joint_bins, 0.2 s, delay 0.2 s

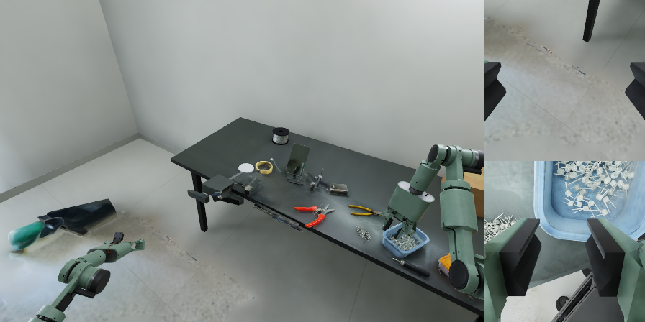R joints 134 -73 -57 -67 -1 116 38, 632 -535 82, 0 0 -100, -86 -52 0, 32. L joints 80 99 -94 -83 11 43 -17, 670 449 -32, 74 0 -67, 0 -100 0, 75. Torso joints 597. Base. Camera 103 1 767, 82 0 -58, 0 -100 0

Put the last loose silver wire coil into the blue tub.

125 122 117 133 134 116 107 114 128 128 128 128 128 128 128 255 128 128 128 128
